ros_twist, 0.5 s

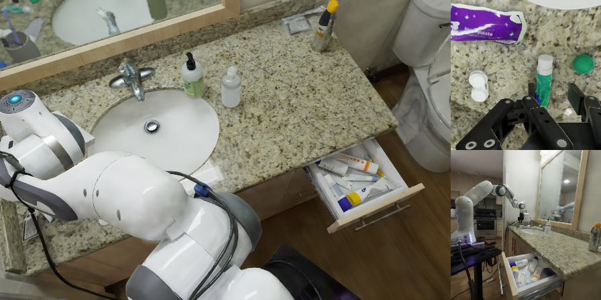R 737 9 79, 1 19 -98, -100 -4 -2, 45. Camera 195 -18 979, 26 -33 -91, -78 -62 0

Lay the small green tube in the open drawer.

twist: {linear: {x: 0.009, y: 0.021, z: -0.099}, angular: {x: 0.01, y: 0.00, z: -0.07}}
gripper: {position: 0.045}
